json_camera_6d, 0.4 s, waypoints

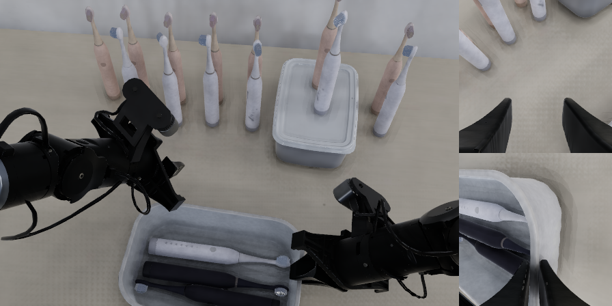R 98 161 684, -63 33 70, 76 46 47, 7. L -93 6 720, 37 -3 93, 66 71 -25, 42. Camera 727, 0 -55 -84
{"right": {"position": [0.098, 0.161, 0.684], "rotation": [0.169, -0.826, 0.537, 0.757, 0.458, 0.466], "gripper": 0.007}, "left": {"position": [-0.093, 0.006, 0.720], "rotation": [0.650, -0.707, -0.280, 0.663, 0.707, -0.245], "gripper": 0.042}}

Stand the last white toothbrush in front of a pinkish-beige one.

{"right": {"position": [0.099, 0.161, 0.684], "rotation": [0.168, -0.826, 0.538, 0.757, 0.458, 0.466], "gripper": 0.001}, "left": {"position": [-0.068, 0.067, 0.686], "rotation": [0.953, -0.282, -0.109, 0.218, 0.890, -0.400], "gripper": 0.042}}
